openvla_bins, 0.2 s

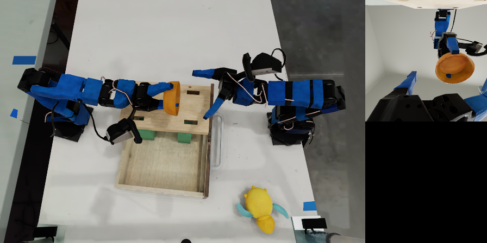R 31 -92 500, -98 -20 -3, -18 91 -37, 96. L -20 -47 492, 99 11 1, -5 38 92, 68. Camera 635, -1 -39 -92

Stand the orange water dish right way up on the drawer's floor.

128 128 128 128 128 128 218 129 124 129 127 131 123 108
